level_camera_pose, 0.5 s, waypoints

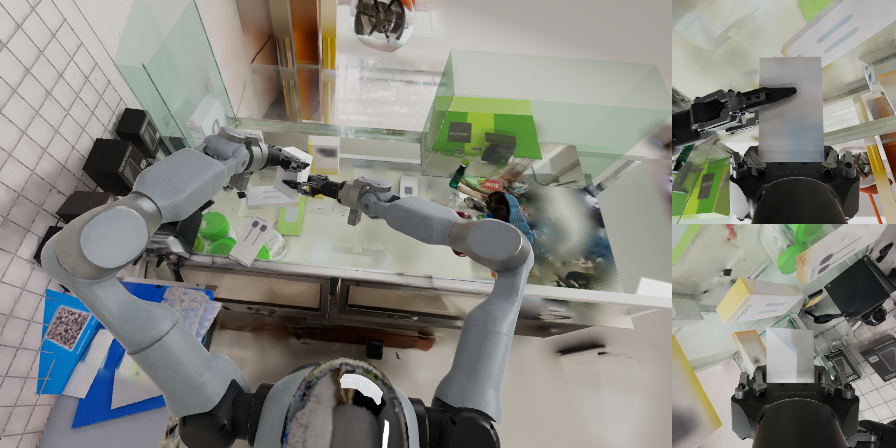R -125 897 595, -88 24 40, -47 -53 -71, 57. L -99 851 635, 48 73 49, -78 10 61, 73. Camera 1038, 1 90 44, 100 -1 0
R469724399412524540453447429057 L475713409548573549422510561073

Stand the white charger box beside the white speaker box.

R480721394412524540453447429093 L475713408548573549422510562032
